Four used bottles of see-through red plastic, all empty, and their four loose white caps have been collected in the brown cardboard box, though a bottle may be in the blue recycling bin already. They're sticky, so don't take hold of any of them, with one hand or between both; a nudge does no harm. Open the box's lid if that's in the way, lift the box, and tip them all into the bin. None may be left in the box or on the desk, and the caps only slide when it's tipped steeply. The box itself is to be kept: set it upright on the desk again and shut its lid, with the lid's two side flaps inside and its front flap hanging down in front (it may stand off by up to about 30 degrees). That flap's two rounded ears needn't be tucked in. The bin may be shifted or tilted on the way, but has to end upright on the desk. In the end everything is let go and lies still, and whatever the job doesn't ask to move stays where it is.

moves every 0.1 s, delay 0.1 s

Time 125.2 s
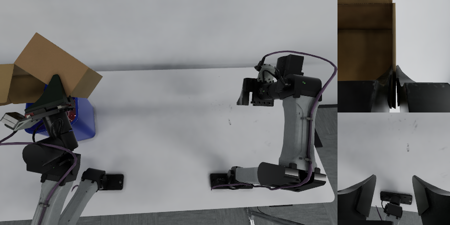C566 R580658330480587545598521503067 L424597317474453585516412456005

R431527556511492547479 L563521513479513539496
R431524555510491548486 L564527514479514540496
R432519550509489548478 L563533513480514541496
R433515545509487548486 L561535510481513541496
R436511538508484547476 L559536505483514540496
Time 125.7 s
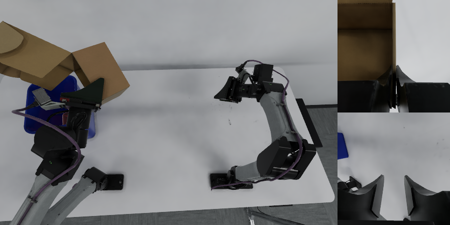C566 R557676347437563545574567510034 L450608323512478597548416476005

R438508531507481547484 L557536502485514540496
R441506524506476544482 L552537500486513539496
R443505517505472542491 L551537499487513539496
R445503511506468535490 L550541497488513539496
R447503504507465530500 L548540496490513539496
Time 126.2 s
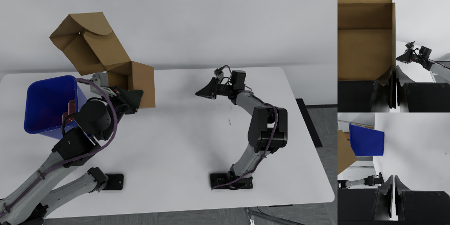C566 R533689360405518527523595519000 L481629324539521590580444478005

R453496503508470523500 L547543494491513539496
R460487506511476518500 L546544495492512540496
R472483503511482512500 L542545494494511538496
R480487497508487507500 L539544494496511537496
R489491490504491504500 L528535496499508531496
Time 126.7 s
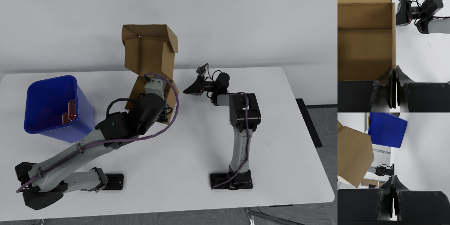C566 R520691364400497506499597526000 L502649320542553574591476466005

R497491491502495501500 L520525499501506526496
R499494497502498501500 L507509503504502517496
L499498507505500510496
L495490509507498505496
L495491510507497505496
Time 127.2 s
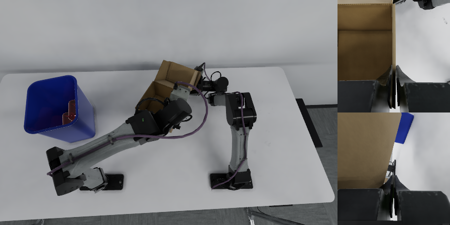C566 R519688361400495500495596529000 L510660317535566566590494457005

R499502500 L496491510506497504496
R499502500 L496491510506497504496
R499503500 L498492508506498503496
R499503500 L499496506504498502496
R499502500 L499500504502499502496
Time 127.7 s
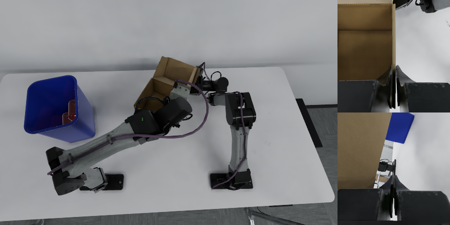C566 R519689361400494499495596529000 L509658318532564569591499459005

L501500502
hold
L501499499
L501499499
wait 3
L501512500
L501525500
L501542499
